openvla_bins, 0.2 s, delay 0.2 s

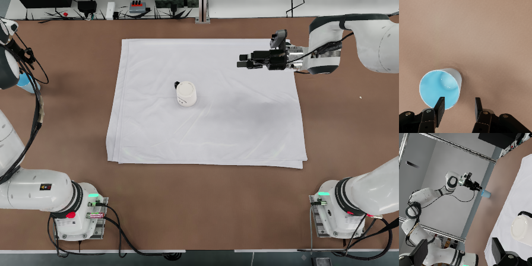R 143 -269 894, -100 3 6, 6 -2 100, 89. L -794 -293 1091, -8 42 90, 85 -45 29, 46. Camera 1035, -1 -36 -93

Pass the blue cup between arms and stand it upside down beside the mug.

128 128 128 128 128 128 254 125 136 144 128 128 128 131
